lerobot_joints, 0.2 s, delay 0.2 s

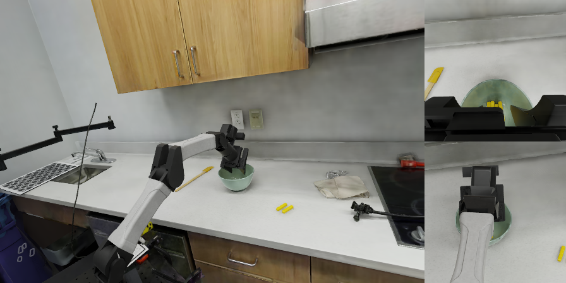R joints 16 151 143 -41 -5 -6, 604 186 78, 62 27 -74, 40 -91 1, 65. Camera 33 -554 558, 50 80 -32, 81 -57 -16
{"j1.pos": 16.3, "j2.pos": 150.6, "j3.pos": 143.4, "j4.pos": -40.6, "j5.pos": -4.7, "j6.pos": -6.0, "grip.pos": 88}

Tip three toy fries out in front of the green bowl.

{"j1.pos": 16.1, "j2.pos": 154.8, "j3.pos": 144.5, "j4.pos": -40.6, "j5.pos": -5.3, "j6.pos": -6.1, "grip.pos": 87}
